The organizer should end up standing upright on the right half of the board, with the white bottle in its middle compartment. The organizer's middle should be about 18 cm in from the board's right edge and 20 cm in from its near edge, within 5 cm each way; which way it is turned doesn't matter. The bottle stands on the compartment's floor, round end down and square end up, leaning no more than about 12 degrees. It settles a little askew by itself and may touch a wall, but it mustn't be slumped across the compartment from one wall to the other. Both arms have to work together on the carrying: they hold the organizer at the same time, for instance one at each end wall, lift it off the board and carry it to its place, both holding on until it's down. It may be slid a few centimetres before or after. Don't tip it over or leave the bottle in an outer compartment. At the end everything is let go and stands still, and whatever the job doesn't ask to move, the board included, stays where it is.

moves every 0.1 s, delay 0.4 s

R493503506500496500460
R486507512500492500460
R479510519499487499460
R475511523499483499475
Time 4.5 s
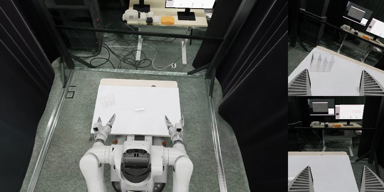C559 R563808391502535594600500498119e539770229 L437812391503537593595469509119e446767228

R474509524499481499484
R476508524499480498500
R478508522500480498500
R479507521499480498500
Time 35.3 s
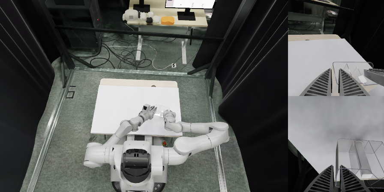C559 R564850422513574566402501518021e620751328 L533844426550554568586480453022e423806319

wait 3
R500489501 L500490500
R500480501 L500480500
R499471490 L495471490
R497464480 L489466481
R498475483 L490479482
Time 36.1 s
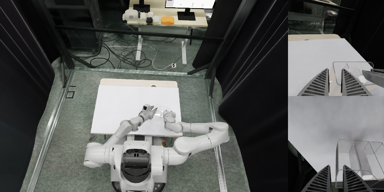C559 R563850422513574566402501518030e620751328 L533843427550554568586480453029e423806319

R499489490 L495493487
R500497493 L496499491
R500498493 L496500493
R500498493e501493501 L496500494
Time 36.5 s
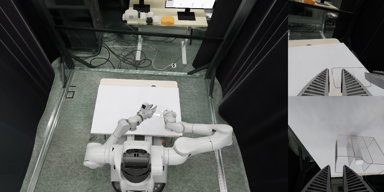C559 R562840417513574566402500518030e622748323 L530832423550553568586480453029e424807317

R500498493e500492503 L496500493
R498489503 L496500493
R498493501 L497501494e491497501
R500498499 L498502497e492497502
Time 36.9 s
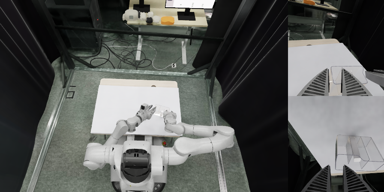C559 R562839413513574566402501518030e623747321 L529830421550553568586480453029e423807315

L498499500
hold
hold
hold
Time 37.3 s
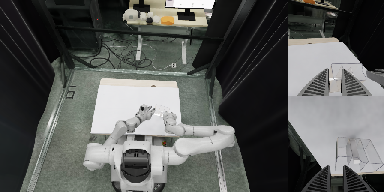C559 R562837412513574566402501518030e623745321 L527830419550554568586480453029e421807314

hold
hold
hold
hold
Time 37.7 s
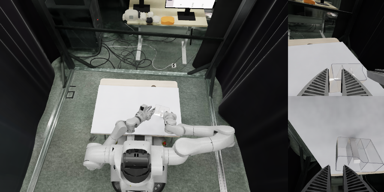C559 R562837412513574566402501518030e623745321 L527830419550554568586480453029e421806314

hold
hold
hold
hold
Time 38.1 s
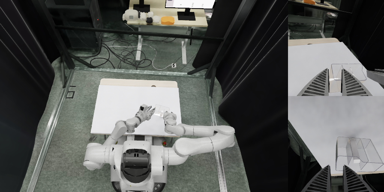C559 R562837412513574566402501518030e623745321 L527830419550554568586480453029e420806314

hold
hold
hold
hold
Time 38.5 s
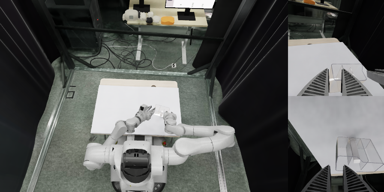C559 R562837412513574566402501518030e623745321 L527830419550554568586480453029e420806314

done
